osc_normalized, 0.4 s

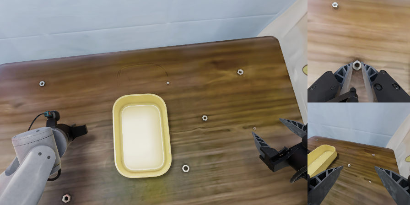R 342 -288 197, 76 24 -61, 28 -96 -3, 78. L 437 248 19, 34 4 -94, 12 -99 0, 20. Camera 297 4 768, 25 -4 -97, -14 -99 0

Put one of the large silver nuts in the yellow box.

[0.000, 0.000, 0.000, 0.000, 0.000, 0.000, -1.00, -0.016, -0.315, 0.347, 0.006, 0.006, -0.010, 1.00]
